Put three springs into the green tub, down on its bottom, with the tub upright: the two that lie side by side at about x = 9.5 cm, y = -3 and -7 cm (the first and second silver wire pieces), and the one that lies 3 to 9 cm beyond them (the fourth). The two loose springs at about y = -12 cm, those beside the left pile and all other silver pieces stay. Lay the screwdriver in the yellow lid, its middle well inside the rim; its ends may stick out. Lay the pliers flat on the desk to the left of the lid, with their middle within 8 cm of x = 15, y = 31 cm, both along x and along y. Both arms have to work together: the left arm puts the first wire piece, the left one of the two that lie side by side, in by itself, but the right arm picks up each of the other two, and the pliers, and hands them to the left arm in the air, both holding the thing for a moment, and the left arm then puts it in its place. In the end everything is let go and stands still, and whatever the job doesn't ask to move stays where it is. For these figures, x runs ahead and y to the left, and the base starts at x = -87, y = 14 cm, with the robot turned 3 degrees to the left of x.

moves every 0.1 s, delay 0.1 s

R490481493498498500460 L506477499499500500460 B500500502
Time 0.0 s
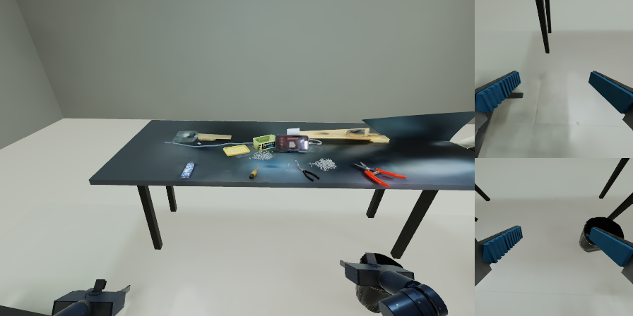C530 R606681376498566575600505498092e613641250 L397693359497566575600504501092e395644232 E500530

R478464485495497499460 L513454498498500500460
R474458483495496499460 L516446498497500500460
R474459483495496499478e516491520 L515447498497501500478
R474459483494496498491e520487527 L515446499498501500492
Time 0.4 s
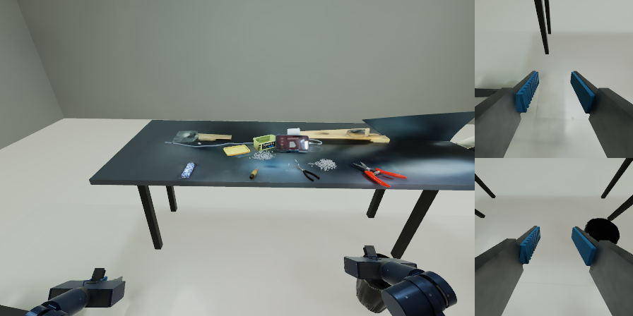C530 R597666370496570571600505501041e612640254 L401676358497569572600503502040e397644237 E500530

R478459483494496497500 L515445498497500500500
R476457484495496498500 L515445498
R475457483495496499500e499482536 L515445499498500499500
R474457483495496499500e499478539 L515445498497500499500
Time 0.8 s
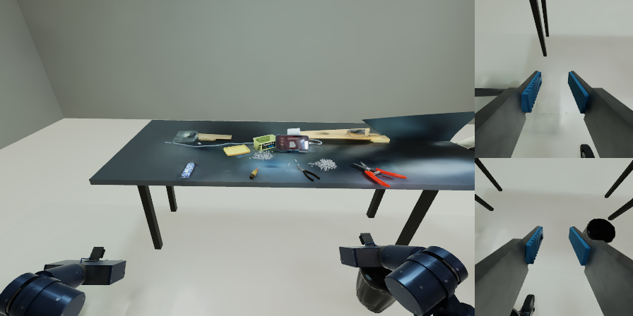C530 R587648363494576565600503506036e614634266 L408653357497572569600502502036e402641252 E500530

R477457484495496498500 L515444499498501500500
R476456484495496498500 L515445499498501500500
R474456483495495499500 L515445498498500500500
R474457483495495499500 L515444498498500500500
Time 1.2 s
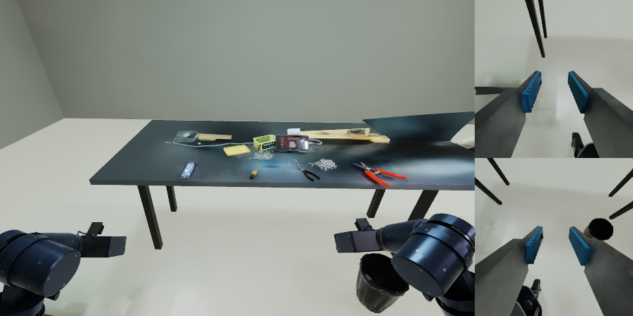C530 R578629356492581559599502511036e609624282 L414631356498575566600501501036e409632273 E500530

R475457483495496498500e476462536 L514444498498500500500
R475456483495496498500e476458533 L514444498498500500500
R475456483495496498500 L515444498497501500500e526448536
R475456483495496498500 L515444498497501500500e557443521
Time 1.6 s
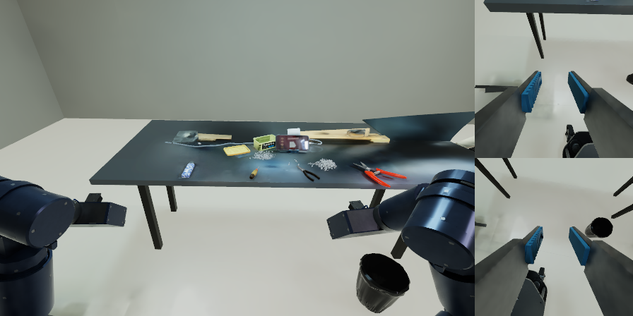C530 R567611349490585552599501517036e599608297 L420608355499578563600500502035e419614290 E500530

R475456483495495498500 L515444498498500499500
R490475491497496498500 L511468497
R498492498 L502489499
hold
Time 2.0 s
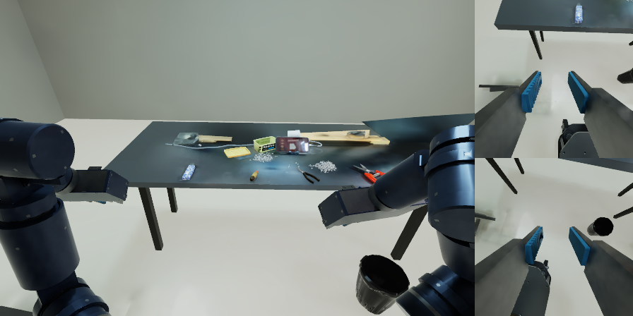C530 R558600345489587547598502520035e597593305 L424593357501579561600499500035e433598298 E500530

hold
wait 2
Re512493501
Re524485502
Re528481501
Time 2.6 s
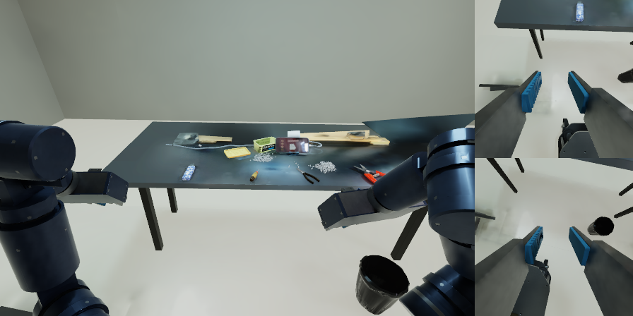C531 R553605345489588547598502520035e595596305 L420598359501580561600499499035e428603299 E500530

Re528480499
R501502499e530478498
R500504498e531477498 L501502500
R500506497e531476497 L500503499
